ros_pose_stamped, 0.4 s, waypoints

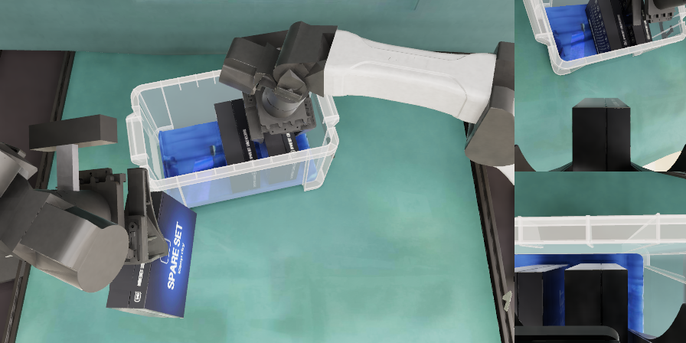R 150 -8 84, 30 10 -95, 23 -97 -3, 57. L -95 163 256, 31 -35 -88, -4 -93 36, 50. Camera -213 19 806, 38 1 -93, 2 -100 0
right_pose: {position: {x: 0.1498, y: -0.0075, z: 0.0837}, orientation: {x: -0.980, y: -0.112, z: -0.159, w: 0.034}}
right_gripper: {position: 0.0566}
left_pose: {position: {x: -0.0945, y: 0.1630, z: 0.2559}, orientation: {x: 0.970, y: 0.009, z: 0.158, w: 0.184}}
left_gripper: {position: 0.0502}

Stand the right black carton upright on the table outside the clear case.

right_pose: {position: {x: 0.1543, y: -0.0055, z: 0.0904}, orientation: {x: -0.979, y: -0.110, z: -0.167, w: 0.043}}
right_gripper: {position: 0.0361}
left_pose: {position: {x: -0.1029, y: 0.1294, z: 0.1265}, orientation: {x: 0.984, y: 0.004, z: 0.175, w: 0.019}}
left_gripper: {position: 0.0395}
